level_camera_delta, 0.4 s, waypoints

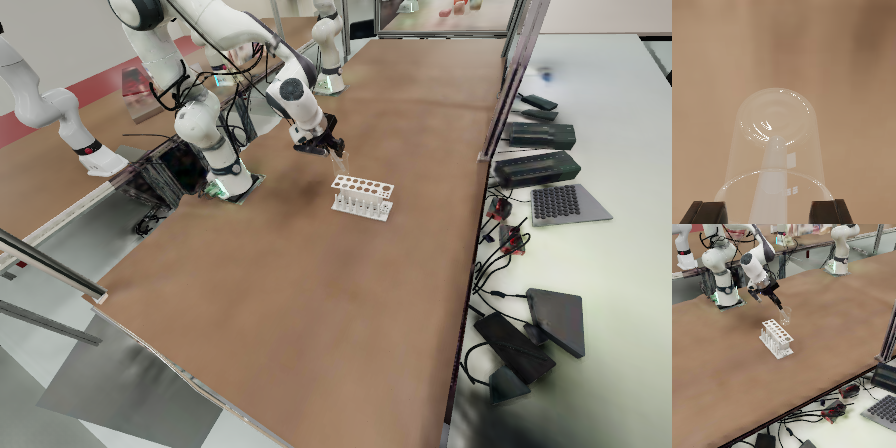R -83 606 894, 20 88 42, -90 0 43, 36. Camera 752, -9 76 65, 99 12 0

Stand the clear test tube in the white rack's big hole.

R501500500500500500464
